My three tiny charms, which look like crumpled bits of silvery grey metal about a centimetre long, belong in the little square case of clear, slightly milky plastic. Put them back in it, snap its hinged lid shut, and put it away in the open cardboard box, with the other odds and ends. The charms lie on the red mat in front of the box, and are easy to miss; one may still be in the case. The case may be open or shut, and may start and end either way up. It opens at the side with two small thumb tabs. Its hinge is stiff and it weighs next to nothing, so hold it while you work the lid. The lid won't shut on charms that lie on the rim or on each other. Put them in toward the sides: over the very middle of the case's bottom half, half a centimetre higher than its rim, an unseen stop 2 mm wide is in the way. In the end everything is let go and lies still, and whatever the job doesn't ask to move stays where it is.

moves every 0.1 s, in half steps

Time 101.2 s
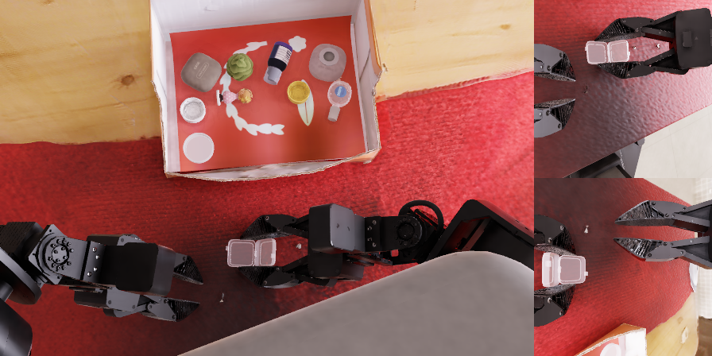C576 R489728283419559503503500600035e597654225 L476721269557582492486500401022e397640203

R495498510 L504502502
R497496508
R497496508
R497496508
R497498506
R497498506
R497498506
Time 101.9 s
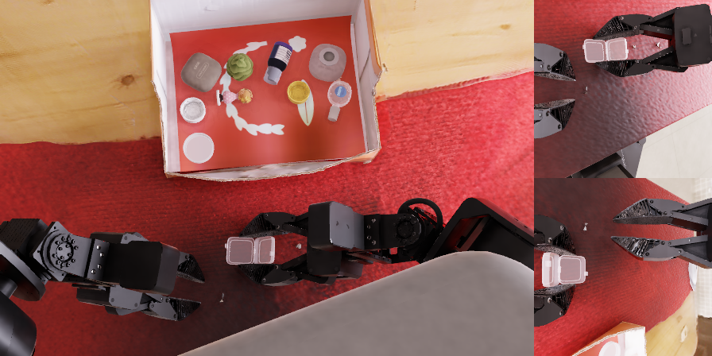C576 R489728283419559503504500600035e597654225 L476721269557582491485500401023e398641204

R500498504
hold
hold
hold
R498498500500500500515
R498498500500500500515
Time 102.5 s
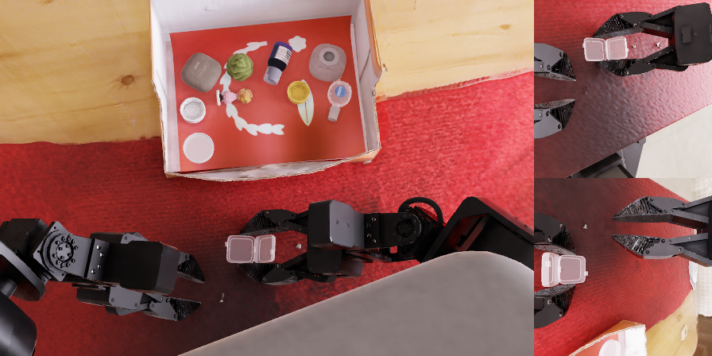C576 R489728284419559503504500600041e597654225 L476721269557582491485500401023e398641204

R498498498500498500512
R498496498500498500505
R508486499
R518474500
R528468498498502500500
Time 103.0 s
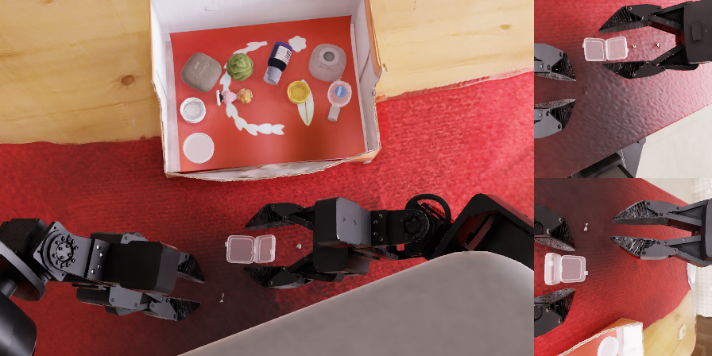C576 R491725284420559503504500600049e600653224 L476721269557582491485500401023e398641204

R532466497
R539468495497514494500
R544472498495528488500
R541474492495530488500
R545480492493532487500
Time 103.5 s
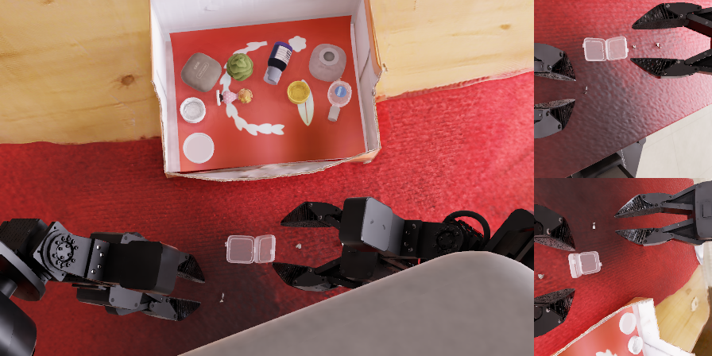C576 R503719284428567517524502597049e607648216 L476721269557582491485500401023e398641204

R547486492493534487490
R547492490493534487490
R543498490493534487484
R539500491493534487489
R535500493493534487486e459512444
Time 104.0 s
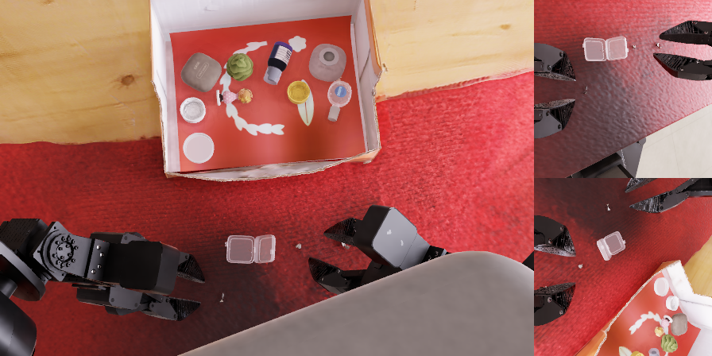C576 R516719283446578533554501584032e605648203 L477721269557582491485500401023e398641204

R533500495493536487490e448516447
R531500495495524494494
R531500495498510498500
R532504497500506498500
R527504494498504498500
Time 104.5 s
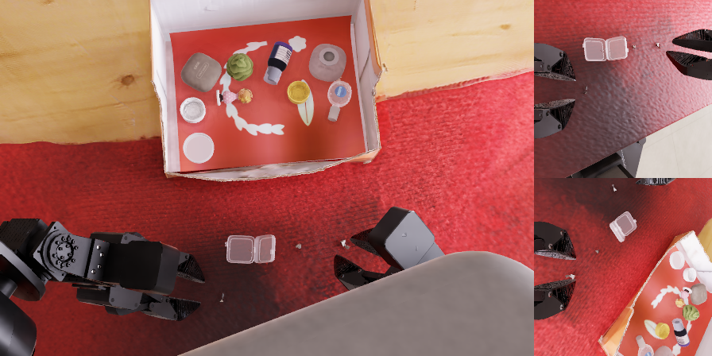C576 R524720283456581539567500575025e600648195 L477721269557582491485500401023e398641204

R520502496
R516500497500502500500
R512502495
R512504495498502498500
R512502497
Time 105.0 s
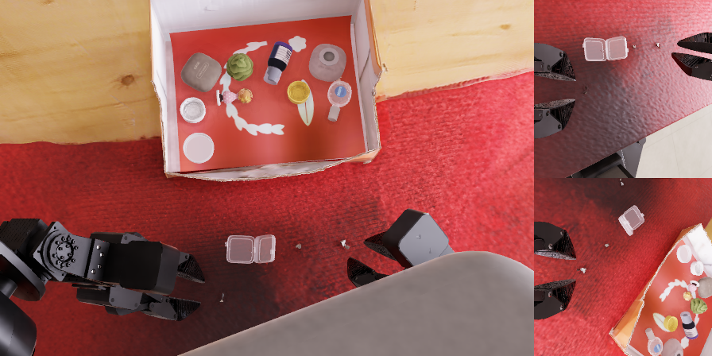C576 R528720282458582539568500573025e602646194 L477721269557582491485500401023e398641204

R510500499
R510500497500502500500
R506502497
hold
hold
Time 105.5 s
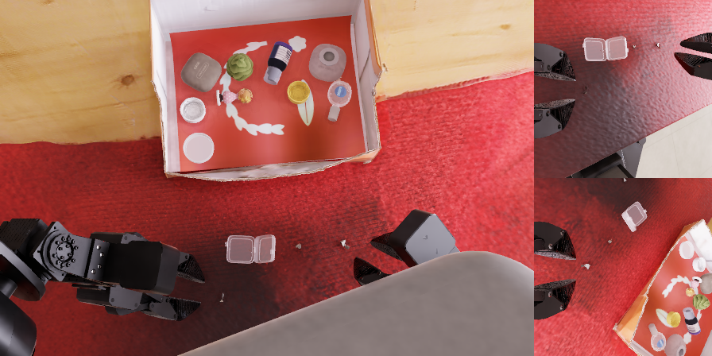C576 R530721282459582540569499573025e602646193 L477721269557582491485500401023e398641204

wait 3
R485514507 L514516497
R475528516 L527530494
R474532518 L533532493
R478528518 L527528494
R485522513 L518520498
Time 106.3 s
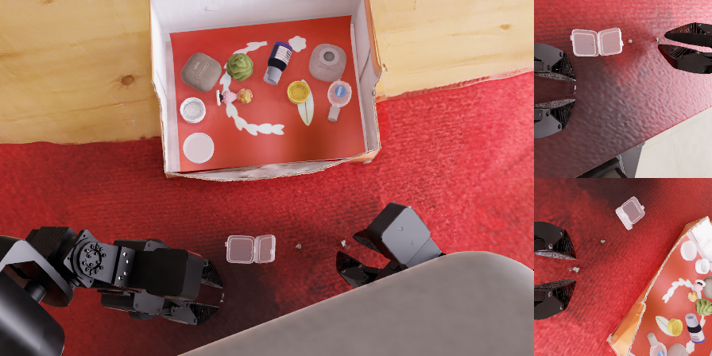C576 R525727285459582539569500573025e598650196 L482727268557582491485499401023e402645205

R489514509 L512514497
R496506504498500500475 L506506501502500500477
R498502502500500500475 L502502500502500500477
R498500502500500500484 L500502502502500500485
R500502500500500500494 L500502500502500500489
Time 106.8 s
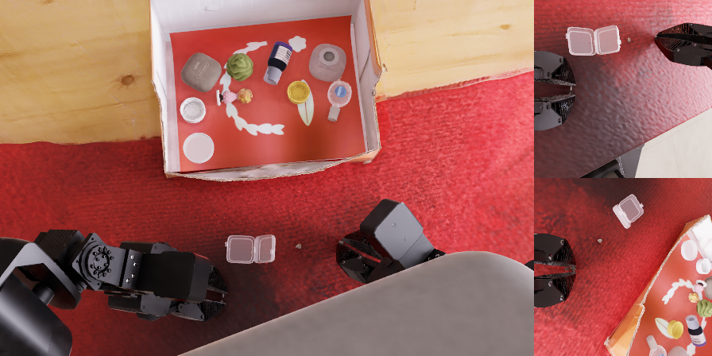C576 R524728286458582539569500572007e597651198 L484728268557582492485500401011e403645205

R494482499500500500494 L498496502500500500489
R490462499500498500494 L496490502500500500489
R476444504502490502494 L493480507502498500490
R470440503502484500494 L489476511502496500490
R459446505502480500494 L487478513500494500490
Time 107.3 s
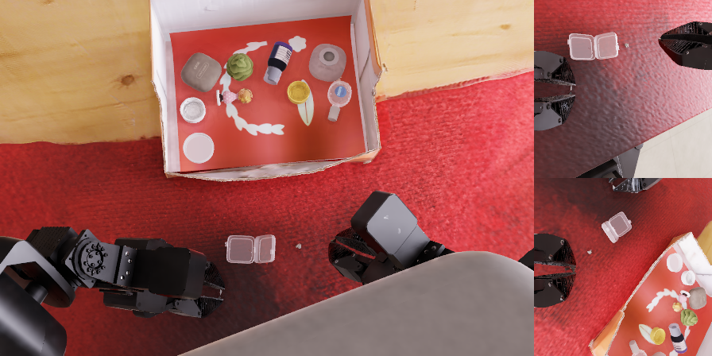C576 R519718285456583535563501577007e598652203 L483725269557582493487500401011e402645205

R449452506502476500494 L484480517500494500490
R443468505502476500494 L482482519500494500490
R437478507504476502494 L482484519500494502490
R438494501502476500494 L483486517500494502490
R440504501500476498494 L484488519502494500490
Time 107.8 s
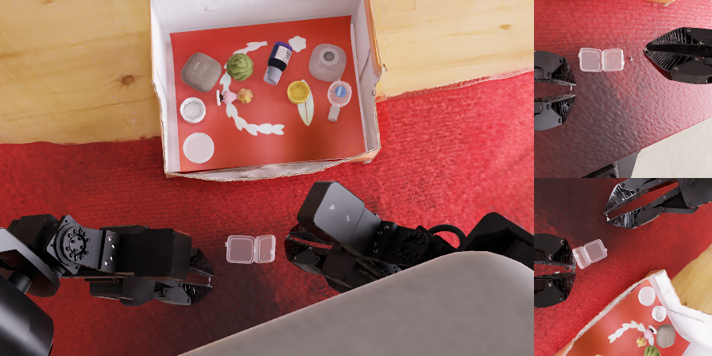C576 R504712285449582525546501589007e596654218 L479721273557582495492500400011e401643205

R446512501500476498494 L482492521502492500490
R451518504502478500494 L483494517500492500490
R466528503502486500494e484504525 L478494522
R478532500500492498494 L473496528
R482528496 L473498530
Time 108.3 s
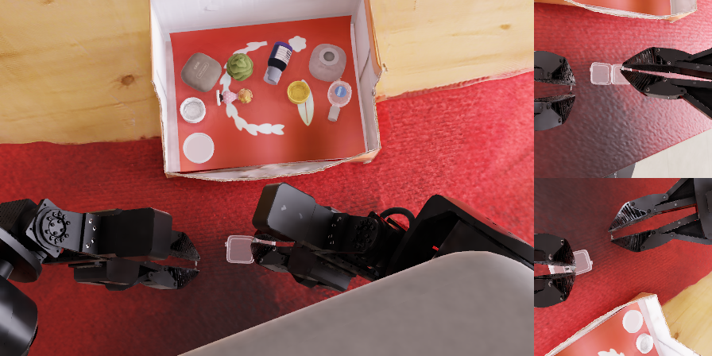C576 R494718285446582518533501594007e593656227 L475719278558582497496500400011e400643206

R486520501 L478498526
R490516501500498500494 L482498521
R490514501 L484498517
R492512503 L487498513
R492510501502498500494 L489498513
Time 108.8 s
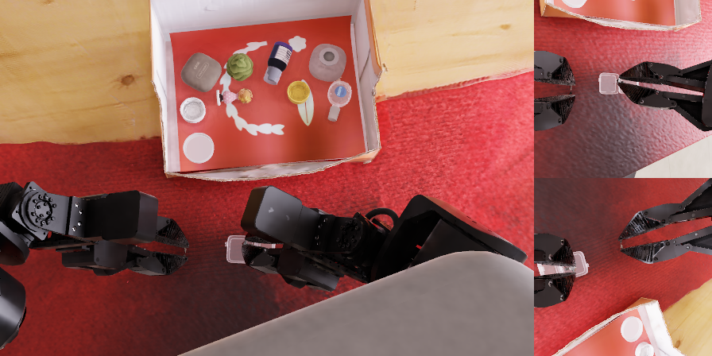C576 R491722285445582517532501595007e591656228 L472719282558582498496500400011e400643208

R494510501 L489498511
R496510500 L489498511
R496508502500498500494 L489498511502498500490
R496504502 L491498509
L496500504
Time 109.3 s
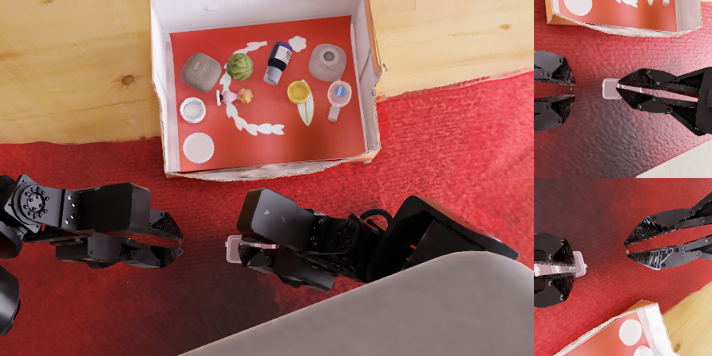C576 R490723285445582517531500595007e590657228 L470719284558582499497500400011e399642209

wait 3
R502500502
R504502504
R504502504500500498514
R504500502500500498507
R508482501500502500500
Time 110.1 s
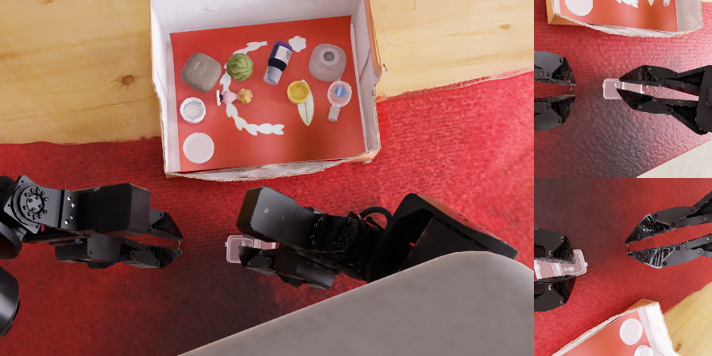C576 R491723286446582517531500595013e590656228 L470719284558582499497501400011e399642209

R514466497500504500500
R526460496500514500500
R535460493500522500500
R541468488500526502506
R545478488500526502506
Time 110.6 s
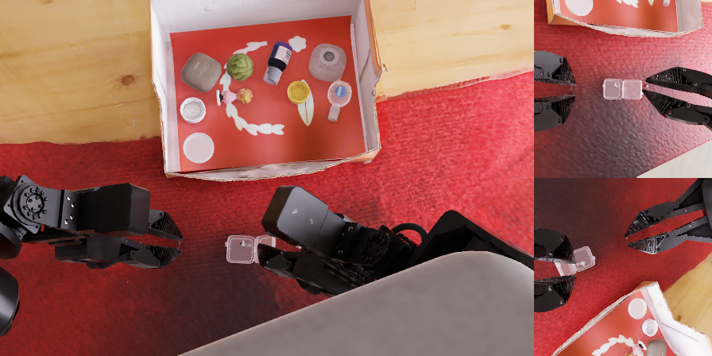C576 R499714285449582526546500589016e592656219 L470719284558582499497501400011e399642209

R549494486498526500508
R545500490500526500506
R539514487500518500505
R531522489498510500500
R531522493498506498500
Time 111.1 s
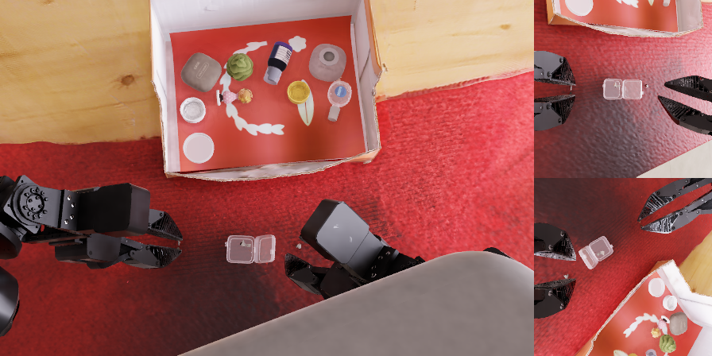C576 R508716283453582534559500581023e593655206 L470719284558582499497501400011e399642209

R527520494498506498500
R521516494
R515514493
R514512495500502500500
R514512495e500494480
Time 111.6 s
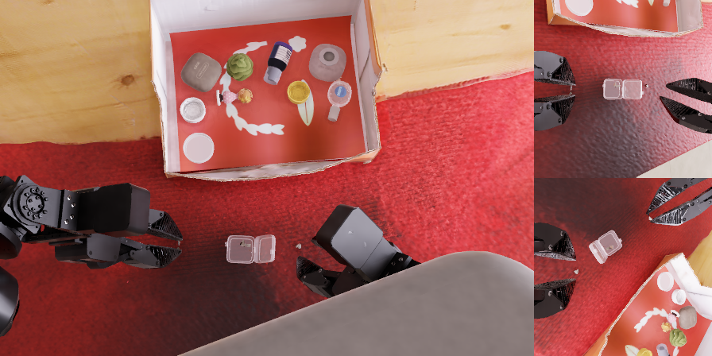C576 R512719282455582535561500579024e594653202 L470719284558582499497501400011e399642209

R514512495500502498500
R510510495
R510508497498504500500
R508504499
hold
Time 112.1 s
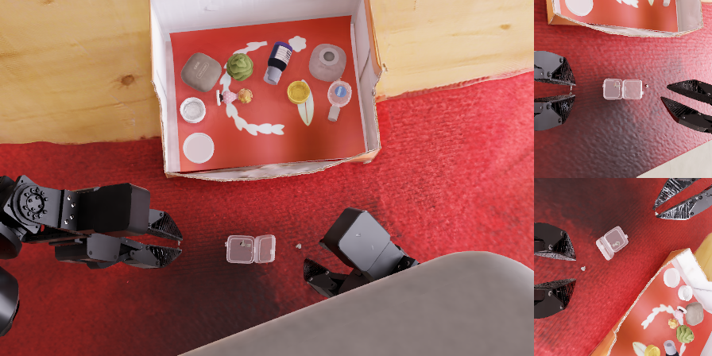C576 R514720282456582536563500578024e593653200 L470719284558582499497501400011e399642209

hold
hold
R492516505
R481532514
R477534516
R479528514
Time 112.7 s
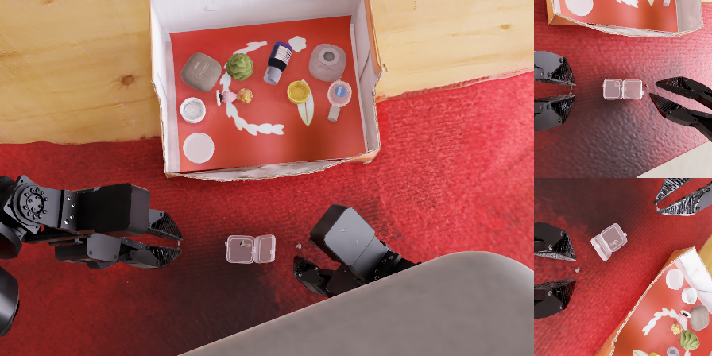C576 R510726284455582535563501578024e591655202 L470719284558582499497501400011e399642209

R487520511
R491514509
R495506506502498498476
R498502504502498500476
R502502502502500500485
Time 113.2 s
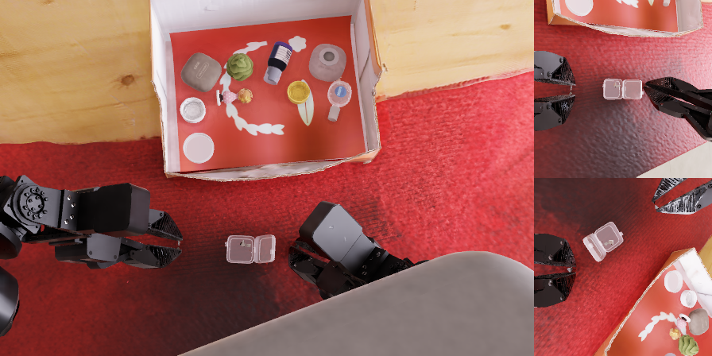C576 R508728285455582536562500578006e589656203 L470719284558582499497501400011e399642209

R506504501500500498494
R500480498500498498494
R496456498500496498494
R482436500502486502494
R476432502502476502494
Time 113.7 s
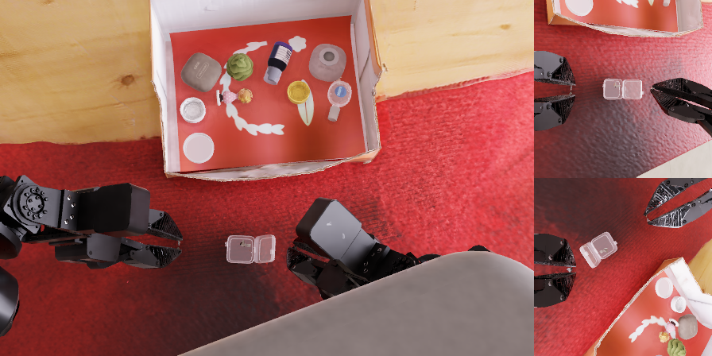C576 R506720284453583532557501582006e590656208 L470719284558582499497501400011e399642209

R462442501502474500494
R448452499504474500494
R442480495502472500494
R450506496502472500494
R474512498502484500494
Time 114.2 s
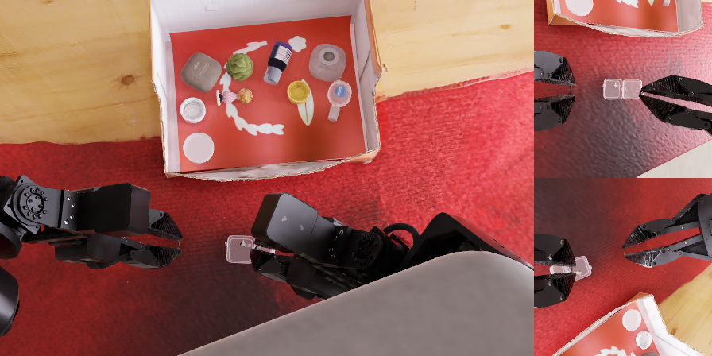C576 R494713282447582521537500593006e591657223 L470719284558582499497501400011e399642209

R488522499500494498494
R488530499500494498494
R488530499
R490524499500496500494
R492518499
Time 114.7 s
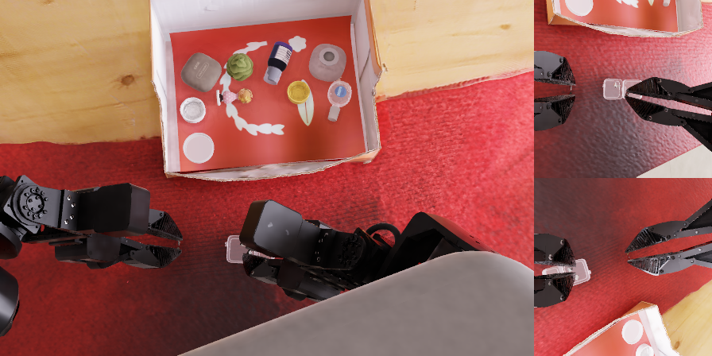C576 R492720282446582519533500594006e590657224 L470719284558582499497501400011e399642209

R492514499500498500494
R492512499
R494510501500498500494
R494510501500496500494
R494510501
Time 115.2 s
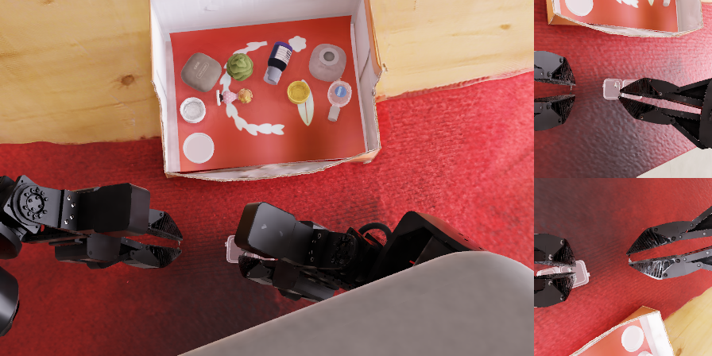C576 R490723282446582517531500595006e589657225 L470719284558582499497501400011e399642209

R496510500e497502494
R496504500
hold
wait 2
R500500502 L504500500
R500500502 L508500501
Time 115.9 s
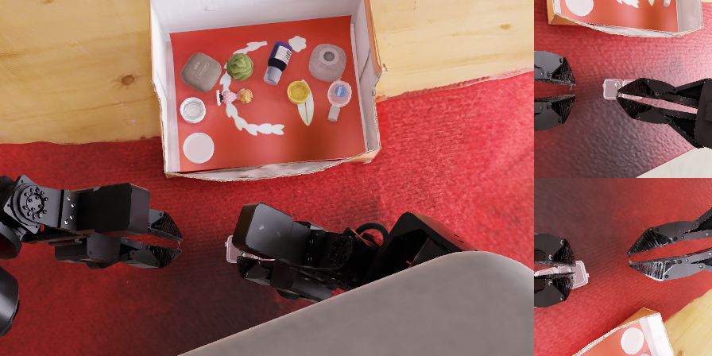C576 R490724282446582517530500595006e589657225 L470719284558582499497500400011e399642209

R500500504502500500514 L516500499
R498498502502500500507 L522498500
R506480501500496502500 L524498500
R512462499499492506500 L522498500
R529454509503488510500 L522498500
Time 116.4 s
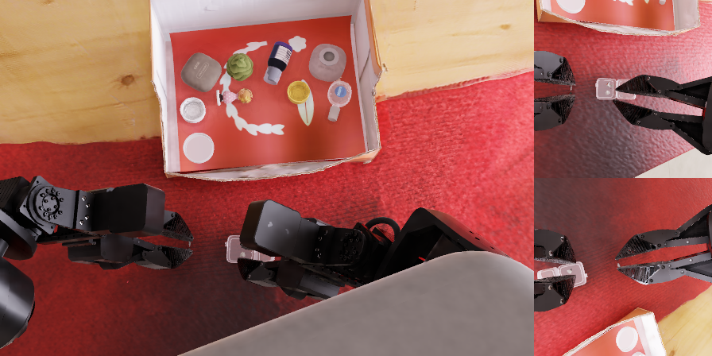C576 R491719282442580515526501597013e593656226 L474719284557582499497500400011e401644209

R540454507505482512500 L522500502
R552474504505480512493 L522500502
R554490505503480514493 L522500500
R552518504501486508490 L530506499
R542530506502494502495 L536512499
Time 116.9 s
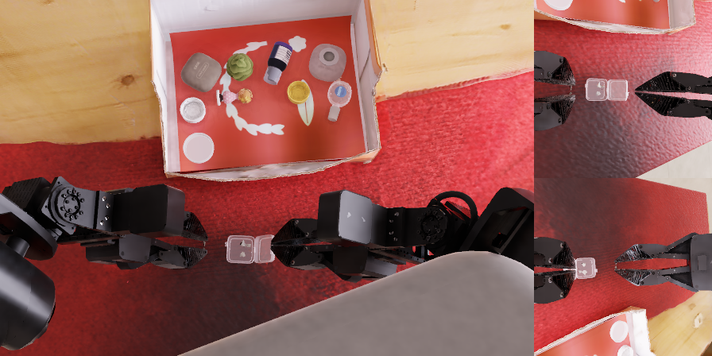C576 R501714283431572508510499599000e608647225 L479720284557582499497501400011e404646210

R528526498 L534512499
R524520500498498500500 L526510500
R518516500500496502500 L522508502
R516514501 L520506500
R516514499 L516506499
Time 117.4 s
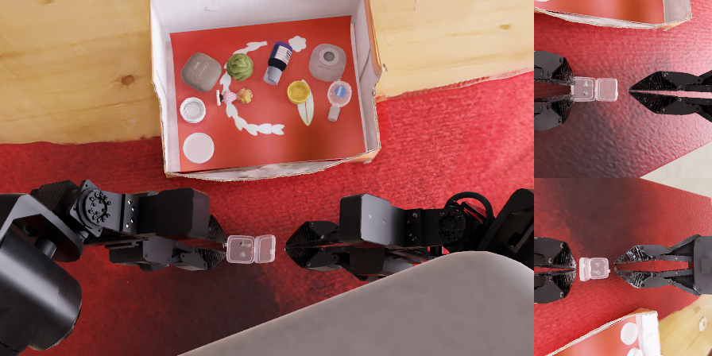C576 R505719283430571506508499600000e611645225 L484723284558582499497500400011e407649211

R512510499500498500500 L514504501
R512510499 L514504501
R512510499498498500500 L514504501
R510508499 L512504501
R508504503 L508502501
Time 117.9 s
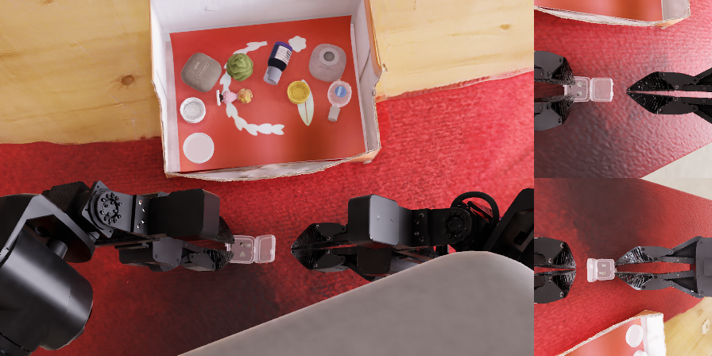C576 R507721283430571505507500600000e611645225 L486724284558582499497500400011e409650212

R504500502 L506500501
L504500500
L504500500
hold
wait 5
R498504500500500502507 L500500500498500500538
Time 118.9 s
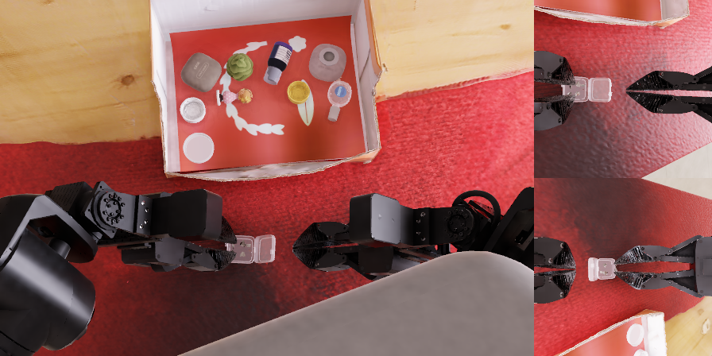C576 R507721283430571505507500600000e612645225 L487724284558582499497500400014e409650212

R496506500 L500500500498500500538
R496510500 L506500501498500500532
R490508499 L510500499498502500514
R490508501 L510504501
R490508501 L508508501
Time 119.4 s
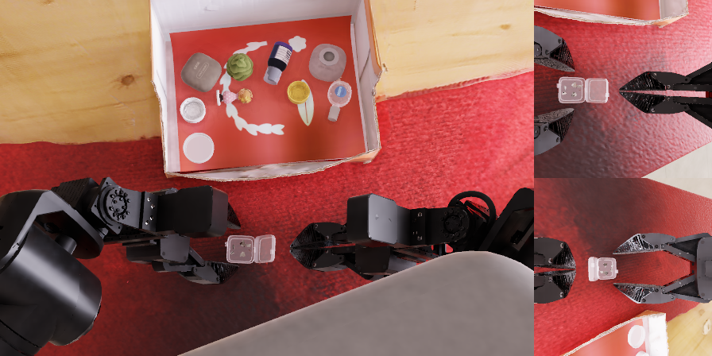C576 R506722283429571504507500600000e611646225 L488724284558582498496500400048e410650213

R488510501 L506510501500500500495
R486512499 L504510500500500500495
R486510499 L500510500500500500494
R488510499 L500508500500500500494
R490510501 L500508500500500500494
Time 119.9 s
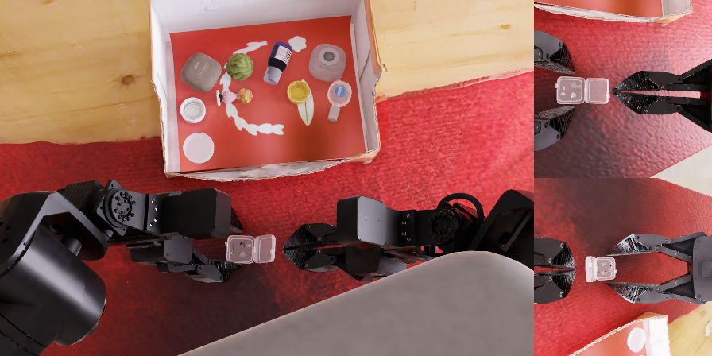C576 R504725283429571504507500600000e608647225 L489727284558582498497500400041e411651213

R490510501 L500510500500500500494
R490508501 L500508500500500500494
R492504499 L500504500500500500494
R496502500 L500502500500500500494
L500502500498500500494
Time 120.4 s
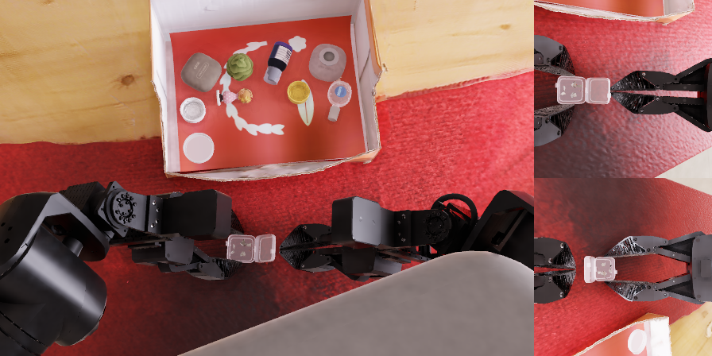C576 R503727283429571504507500600000e607648226 L489728284558582498497500400035e411651214

L500502500498500500495
R496500500 L500502498500500500495
R496500500 L500502498500500500507
hold
hold
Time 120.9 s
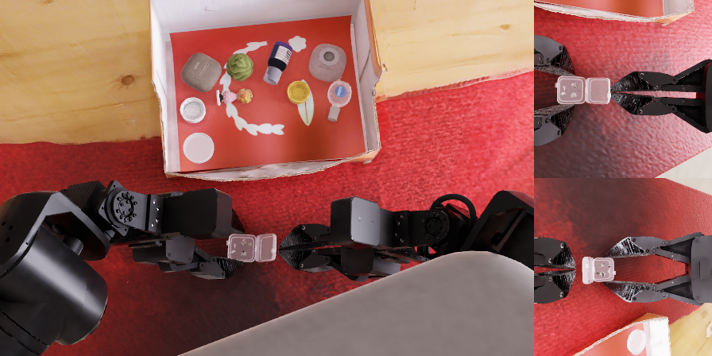C576 R503727283429570505507500600000e607648226 L489728284558582498497500400035e412651214

hold
R490490501
R482478502
R476470502
R478474502
R474478500
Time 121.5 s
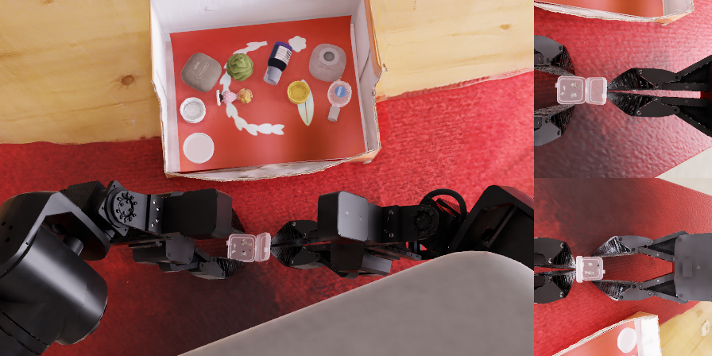C576 R499722284430571505507500600000e605649227 L489728284558582498497500400035e412651214

R472480500
R470486499
R468492499
R468498499
R470502499
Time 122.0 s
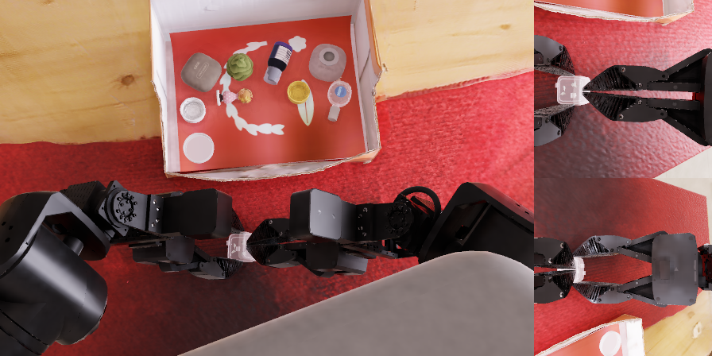C576 R492720284429570505507500600000e601652229 L489728284558581498497500400035e412651214

R476510502
R476516500
R482518500
R488520499
R496516498 L502496500
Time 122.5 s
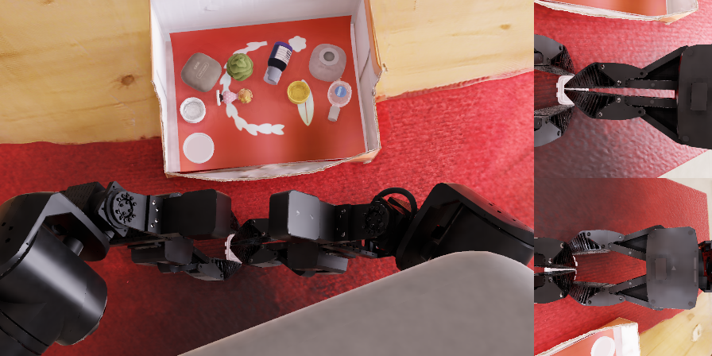C576 R487724285429570505507500600000e596654230 L489728284557582498497499400035e412651214

R500512498 L502494500
R502508498 L502494502
R504506500 L502496504
R510486499500500498514 L502496504
R516466499500500498506 L502496504
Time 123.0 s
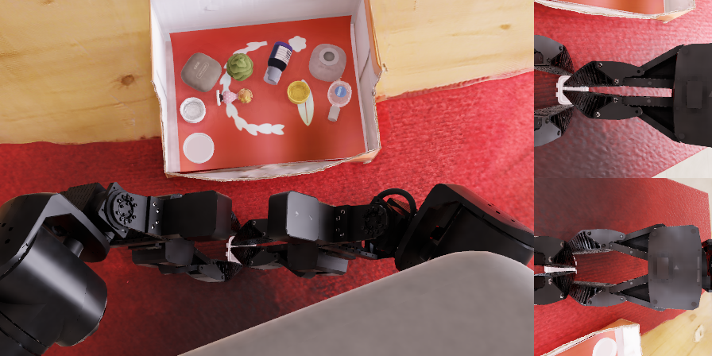C576 R487724284429571505507500600003e596654230 L489728284558582497496499400035e411651213

R532444499502500500527 L500500504
R545432496502500502524
R545442496500498500518
R534452497500498500507e527484484
R518472498e511494485
